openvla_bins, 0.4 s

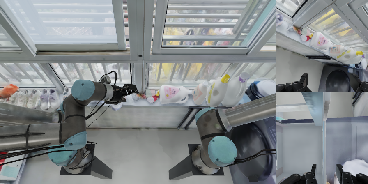R 1157 184 866, 0 63 78, 0 -78 63, 43. L -34 20 822, 56 10 82, 73 -53 -44, 83. Camera 1919, 0 -53 -85

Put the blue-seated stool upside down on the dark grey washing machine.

128 117 116 128 128 128 127 128 128 128 128 128 128 244
